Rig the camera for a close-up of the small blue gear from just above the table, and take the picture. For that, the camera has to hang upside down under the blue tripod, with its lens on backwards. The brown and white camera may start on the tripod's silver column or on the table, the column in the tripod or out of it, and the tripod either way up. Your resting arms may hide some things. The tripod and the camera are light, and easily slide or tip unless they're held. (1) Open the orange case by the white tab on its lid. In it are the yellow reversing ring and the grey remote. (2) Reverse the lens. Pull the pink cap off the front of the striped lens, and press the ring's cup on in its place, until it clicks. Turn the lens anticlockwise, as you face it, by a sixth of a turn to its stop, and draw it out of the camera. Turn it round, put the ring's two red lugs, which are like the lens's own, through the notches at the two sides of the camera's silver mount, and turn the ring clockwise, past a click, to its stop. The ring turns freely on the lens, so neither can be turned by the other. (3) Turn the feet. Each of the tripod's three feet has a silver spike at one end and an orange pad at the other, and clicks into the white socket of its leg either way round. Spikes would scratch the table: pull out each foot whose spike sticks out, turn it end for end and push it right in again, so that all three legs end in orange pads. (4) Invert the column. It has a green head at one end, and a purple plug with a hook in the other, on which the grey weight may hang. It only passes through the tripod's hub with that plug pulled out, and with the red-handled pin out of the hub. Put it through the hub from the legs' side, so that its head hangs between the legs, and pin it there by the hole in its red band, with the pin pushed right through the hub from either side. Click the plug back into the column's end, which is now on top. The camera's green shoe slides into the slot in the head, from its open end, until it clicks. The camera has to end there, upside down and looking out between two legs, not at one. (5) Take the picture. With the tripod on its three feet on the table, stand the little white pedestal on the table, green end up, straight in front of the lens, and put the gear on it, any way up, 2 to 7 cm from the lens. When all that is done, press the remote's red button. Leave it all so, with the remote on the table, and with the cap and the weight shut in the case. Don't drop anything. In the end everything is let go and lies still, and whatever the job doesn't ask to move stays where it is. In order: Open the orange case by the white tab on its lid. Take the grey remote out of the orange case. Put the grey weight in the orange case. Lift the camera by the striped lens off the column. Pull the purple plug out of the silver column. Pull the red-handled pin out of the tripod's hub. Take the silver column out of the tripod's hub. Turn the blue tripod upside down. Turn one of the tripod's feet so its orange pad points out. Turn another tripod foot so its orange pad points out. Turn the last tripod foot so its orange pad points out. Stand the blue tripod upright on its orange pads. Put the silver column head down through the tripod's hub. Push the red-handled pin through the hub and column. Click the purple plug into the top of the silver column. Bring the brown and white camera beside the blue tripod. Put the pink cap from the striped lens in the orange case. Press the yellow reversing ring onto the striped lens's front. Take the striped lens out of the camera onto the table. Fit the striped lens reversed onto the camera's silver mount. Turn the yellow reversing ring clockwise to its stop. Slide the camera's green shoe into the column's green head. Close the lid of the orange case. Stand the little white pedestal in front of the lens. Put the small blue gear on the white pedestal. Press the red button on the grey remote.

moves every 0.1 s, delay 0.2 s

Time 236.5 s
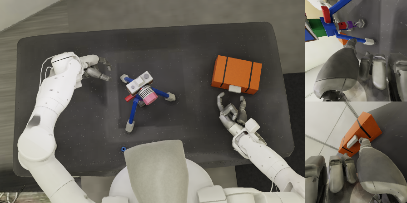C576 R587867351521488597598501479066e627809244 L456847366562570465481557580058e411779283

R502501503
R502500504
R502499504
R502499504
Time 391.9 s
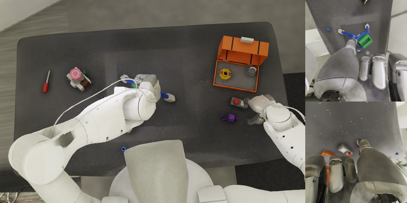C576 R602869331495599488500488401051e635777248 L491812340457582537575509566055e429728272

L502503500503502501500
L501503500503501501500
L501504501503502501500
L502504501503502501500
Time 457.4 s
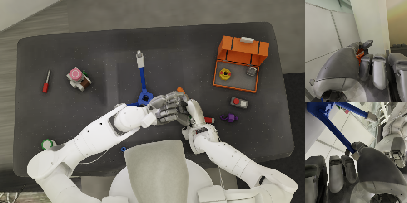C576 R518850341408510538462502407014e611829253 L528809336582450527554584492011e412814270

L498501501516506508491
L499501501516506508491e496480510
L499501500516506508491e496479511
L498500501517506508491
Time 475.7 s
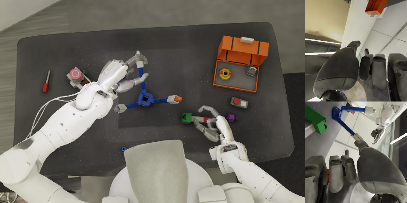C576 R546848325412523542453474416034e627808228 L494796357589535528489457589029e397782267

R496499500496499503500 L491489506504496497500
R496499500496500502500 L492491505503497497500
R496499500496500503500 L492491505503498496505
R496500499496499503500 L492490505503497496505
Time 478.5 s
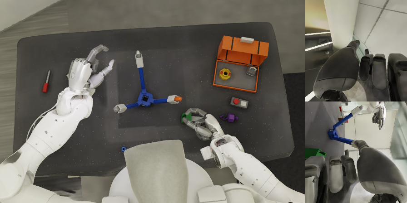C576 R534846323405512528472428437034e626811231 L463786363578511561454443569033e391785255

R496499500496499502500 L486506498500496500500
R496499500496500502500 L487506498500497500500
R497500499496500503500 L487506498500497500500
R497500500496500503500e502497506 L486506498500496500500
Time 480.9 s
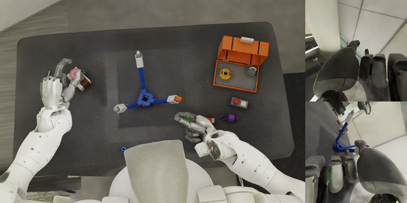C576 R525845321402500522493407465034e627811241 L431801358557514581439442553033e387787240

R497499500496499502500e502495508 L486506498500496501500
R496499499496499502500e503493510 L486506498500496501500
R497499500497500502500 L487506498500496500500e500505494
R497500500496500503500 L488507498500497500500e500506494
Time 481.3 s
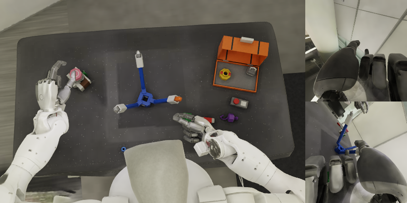C576 R523844321402497521497404471034e626811243 L425803358552515584436441550033e387787238

R496500500496500503500 L489511496498497501500
R496499500496499503500e501497508 L489509496499497501500
R496500500496499503500e502494510 L488509496499497500500
R497499501496500502500 L489509496499497500500
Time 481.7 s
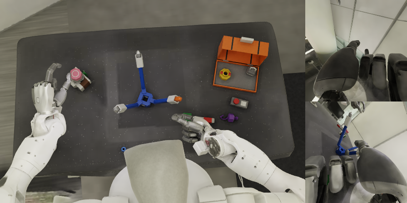C576 R522844321402494521501403477034e626811244 L420806356548516586435441547033e386788236

R496499500496500502500 L489508496499497501500
R496499500496499503500 L489508496499497501500
R498500500497499502500 L492505498
R497500500497500502500e502494508 L495508497499499500500
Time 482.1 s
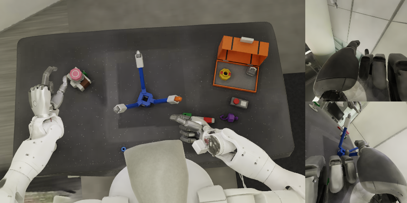C576 R520844321402492520505402483034e626810247 L416810355545518588434441546033e386788235

R496499500496500502500e502494509 L495511495498499501500
R497499501497500502500 L495512493497499501500
R497500499496499503500 L495511494497498501500
R496500499496499503500 L494512494498498501500
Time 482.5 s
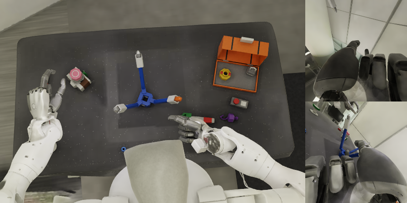C576 R519844321403490521508401488035e626810249 L414814353544521588434441547033e386788233

R496499500496500502500e500497507 L494513493498499500500
R496499500496500503500e501495509 L495514493497499500500
R498499501497499502500 L496509496
R498500500497499502500 L498509495498499501500
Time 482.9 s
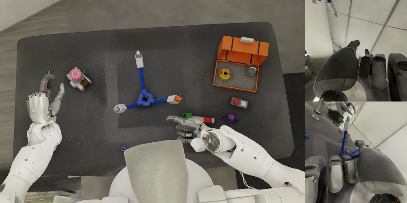C576 R517844320403487521512401494035e626810250 L412819350542524588434443548033e386788231

R497500499496500502500 L499511494497500501500
R496499499496500502500 L497513493497500501500
R496499500496499503500e500497507 L497512493497499501500
R496499500496499503500e500496508 L498512493497499500500
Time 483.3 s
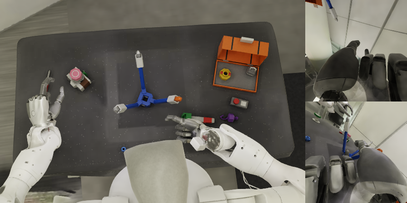C576 R516843320403485521515401500035e626810252 L412824348541528587434443550033e386788230

R497499501497500502500 L498513493497500500500
R497500500496500502500 L498512494497500501500
R497500500496500502500 L498511494
R496499500496499503500 L501511494498500500500
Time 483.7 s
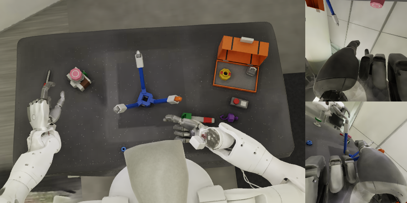C576 R515843320404482521519402506035e625810254 L411829345541532585435445552033e386788229

R495499499495499503500e500497508 L505512493497500499500
R495499499495499503500e500495509 L505511494497500498500
R496499501496500503500 L505512494497501498500
R496499500495500503500 L506511493497501498500
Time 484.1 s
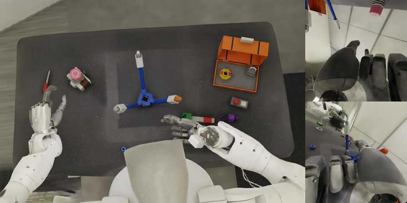C576 R513843320404480521523404513035e625810255 L412833343541535584434448554033e386789228

R495500499495499503500 L506511493497501498500
R497500500497499502500 L502507496
R497499500497500502500e501495508 L506504498499501498500
R496499500496500503500e501494509 L511504497499502496500
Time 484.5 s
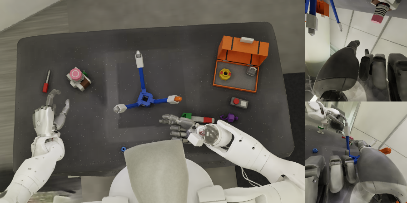C576 R511843320405477522527406519035e624811257 L414837340543537582434451557033e386789228

R497499501497499503500 L513505496499502495500
R496500500496499503500 L512505496499502496500
R496499499495499503500 L513505497499502496500
R496499499496500503500 L513505497498502495500e502509496
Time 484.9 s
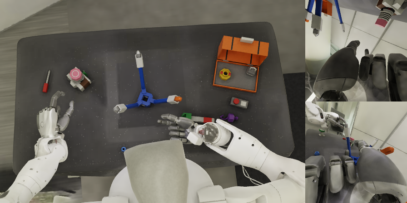C576 R510843319406474523531408525035e624810259 L419839339548535580433455560033e387791228

R496499500496500502500e499497507 L513505496498502495500e502510495
R497500500497500501500e500494508 L507506496498501497500
R498499501498500502500 L508503498499501498500
R497500500497499503500 L511503498499501496500
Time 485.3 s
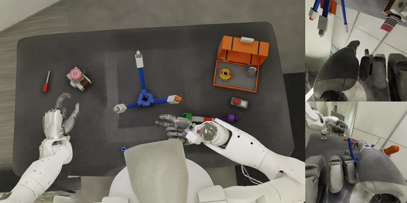C576 R508842319407473524534411530035e623810261 L424841338552534578432461562033e387794227

R496500499496499502500 L513504497499502495500
R496499500496499502500 L513504497499502496500
R496499500496499503500e499497507 L513504497499502496500
R496499500496500503500e499496508 L513504497499502495500e504512495
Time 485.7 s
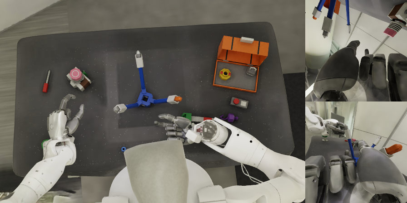C576 R507842319407471524536414535035e622810262 L429842337556532576432465565033e388796227

R497499500497500502500 L514504497499502495500e504513494
R497500500497499502500 L512506497498501496500
R497500500496499502500 L511503498499502496500
R496499499496500503500 L512503497499502496500
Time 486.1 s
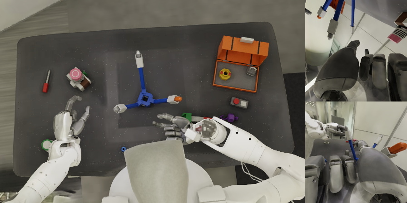C576 R506842319408469525539417540035e622810264 L435844335560529574432471567033e389800226

R496499499496500503500 L513504497499502495500
R496500500496499503500e499496508 L513504497499502495500e505513494
R496500500496499502500e499495509 L513504497499502496500e506514493
R497499501497500502500 L513505497498502495500
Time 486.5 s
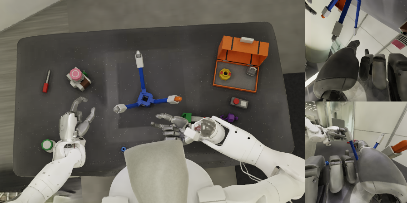C576 R504842318410467527542422546035e621811265 L440845334565526572433475570033e390803225

R496500499496500503500 L513504498498502495500
R496500499496499502500 L511503498499501496500
R497499499496499502500 L512503497499501496500
R497499500496500503500e499496507 L513503497499502496500
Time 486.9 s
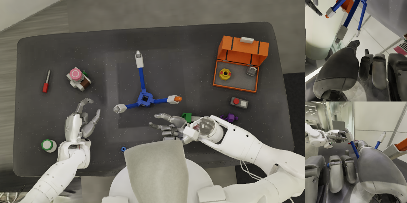C576 R503842318410465528544426550035e620811267 L445847333568523569433481572033e393808224

R496500500496500503500e498496508 L513503497499502496500e508514493
R496499501497499502500 L513504498499502495500e510516492
R496499499496499502500 L513506497498502495500
R496500499496500503500 L513503497499502495500
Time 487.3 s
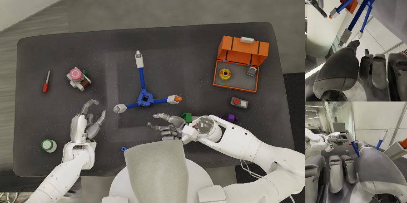C576 R501841318412463529547431555035e619811269 L451848332572520567434486574033e395812223

R496500499496499503500 L514503497499502495500
R497500499497499502500e498497507 L512503498499502496500
R497499500497500502500e499495508 L511503498499502496500
R497499501496500502500 L512503497499502496500e510512494
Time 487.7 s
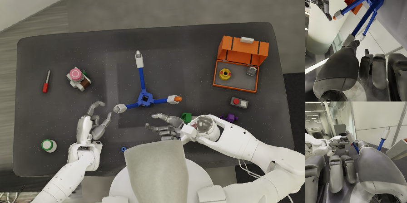C576 R499841318413462531549436559035e618811270 L457849331575516564436492576033e398816222

R496500500496499503500 L513504497499502496500e511513493
R496500499496499503500 L513505497498501495500
R496499499496499503500 L513503498499502495500
R496500499496499502500 L514503497499502495500
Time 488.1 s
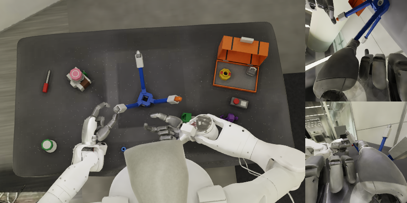C576 R498841318414460533551441563035e617811272 L462851330577513562438497578033e401820220

R496500499496500502500e497497507 L513503497499502495500
R496500499496500502500e498495508 L511503498499502496500
R492498501495500504500 L506502499
R488497501491500505500
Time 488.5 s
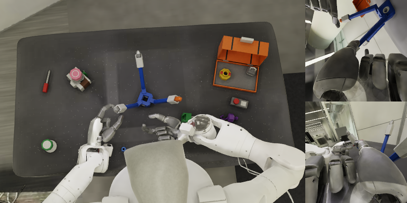C576 R497841318415460535553447566035e616812273 L467852329580508559441502580033e403823220

R488498500491500505500
R488497501495502502500 Le504503496
R487496502498503500500 Le504503495
R486496502498503499500
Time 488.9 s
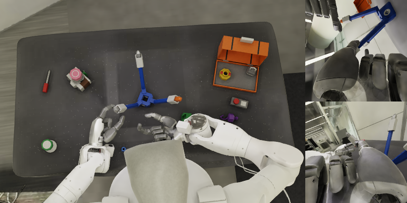C576 R492840318418459540556457571035e613814275 L468852329580508559441502581033e404824220

R486496502498503499500e493500509
R487496502498503499500e493499509
R490496502499503500500
R491497502500503499500
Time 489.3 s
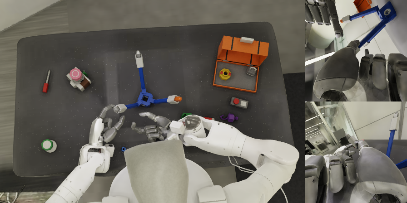C576 R486838319420461546559458569035e610815277 L468852329580508559441502580033e405825219

R491497502500503498500
R491497502
R492497502500502499500
R493498502500503499500
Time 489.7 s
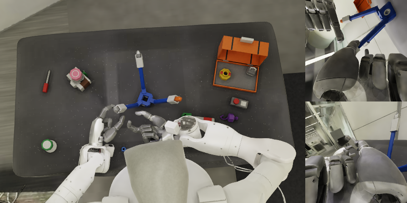C576 R483837320421463549561458567035e608816279 L468852329580508559441502580033e405825219

R494498501500502499500
R494498501500502499500
R495498501
R495498500500501499500
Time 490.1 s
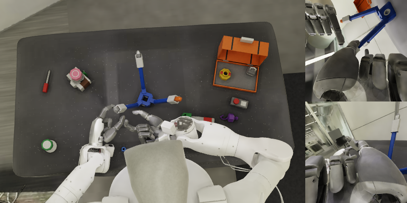C576 R480836321422464552563456564035e606817280 L468852329580508559441502580033e405825219

R496499501
R496498501500501499500 Le503503496
R496499501 Le503503496
R496498501500501500500
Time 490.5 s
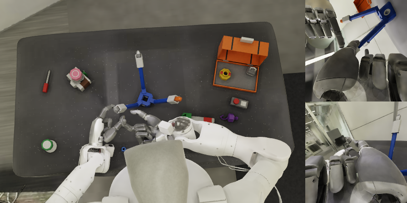C576 R479836321423465553563456563035e605818280 L468852329580508559441502580033e405825219

R497499501
R496499501500501499500
R496499501
R496498500500501499500
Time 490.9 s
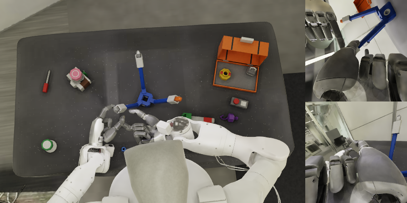C576 R477836322423466554564455562035e604819281 L468852329580508559441502580033e405825218

R497499501
R497498501500501500500
R496498501500502499500
R497499500
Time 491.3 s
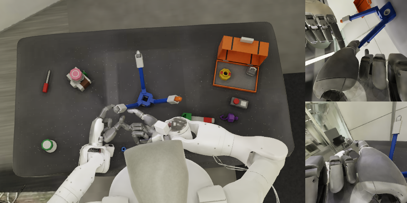C576 R476835322424466555565455561035e603819281 L468852329580508559441502580033e405825218

hold
hold
hold
R497499502 L502500503
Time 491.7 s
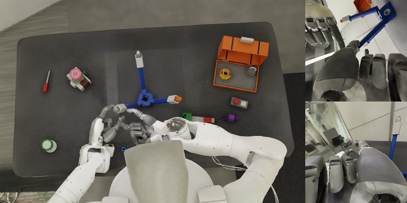C576 R475835322424467556565454561035e602820282 L468852329580508559441502580033e406826219

R494499504 L505500505
R493498504 L506500506
R494498504 L506501505
R495498504 L505500504
R495498503 L504500504
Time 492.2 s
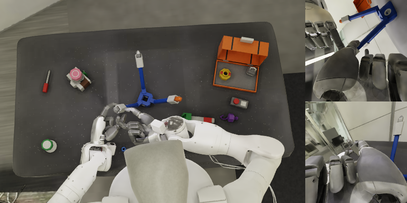C576 R473834324424467556565454561035e600820283 L470853331580508559441502580033e407827220

R496498502 L503500504
R497498502 L503500503
R497499503 L504500503
R497499503 L504500503
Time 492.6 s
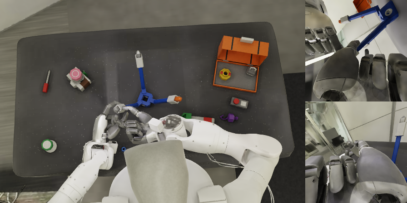C576 R471833325424467556565454561035e598820284 L471853332580508559441502580033e408828221

R497498502 L503500502500499500500
R497498502 L502500502
R497499502 L502500503
R497499502 L503500503
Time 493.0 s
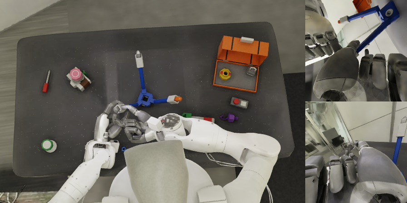C576 R470833326424467556565454561035e597821285 L473853333580508560440502580033e409829222

R497499502 L503500502
R497499502500499500500 L502500502
R497499502 L502500503
R497498502 L503500503
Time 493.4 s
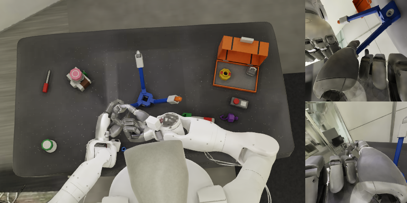C576 R469833327424467556565454561035e596821285 L474853334580508560440502580033e410830223

R497498502 L503500503
R498499502 L502500502
R499499501500500500464 L501500501500500501465
R499499500500500500464 L500500500500500501465
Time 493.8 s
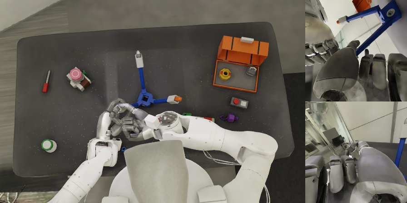C576 R468832327424467556564454561035e595821286 L475853335580508560440502580033e410831224

R500500500500500500489 L499500500500500500487
R500500500500500500489 L499500500500500500487
R500500500500500500489 L499500500500500500487
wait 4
R498495499
R496490497
R495487496
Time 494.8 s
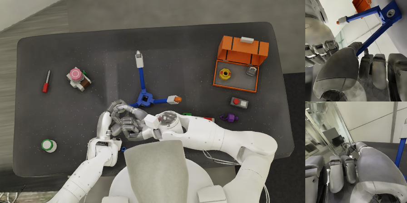C576 R467832327424468556564454561013e594821286 L475853335580508559440502580015e410830224

R495488496
R497492497500500500518
R499497499500500500518
R500499500500500500513
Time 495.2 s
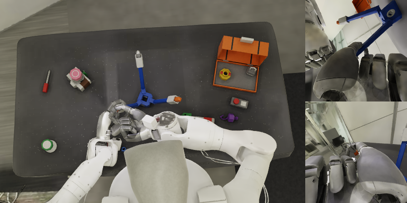C576 R466828326424468556564454561013e594821287 L475853335580508559440502580015e410830224

hold
hold
hold
hold
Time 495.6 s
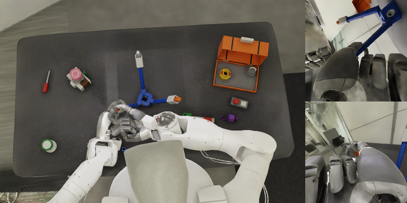C576 R466828326424468556564454561026e594821287 L475853335580508560440502580015e410830224

R501504502
R503509503
R503511504
R503510504
R502506502500500500472
R501502501500500500472
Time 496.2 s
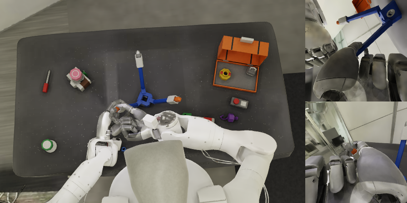C576 R467831327424468556564454561026e594821287 L475853335580508560440502580015e410830224

R500500500500500500489
R500501500500500500489
R500501500500500500489
R498495498
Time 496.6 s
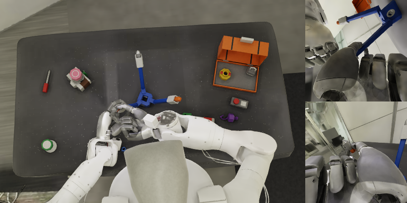C576 R467832328424468556564454561014e594821287 L475853335580508559440502580015e410830224

R496490496
R494486495
R496490497
R496490496
R495489496
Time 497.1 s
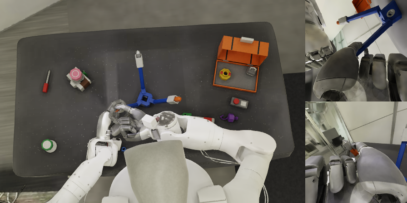C576 R465828326424468556564454561014e593820287 L475853335580508559440502580015e410830224

R495487496
R496490497
R498496498
hold
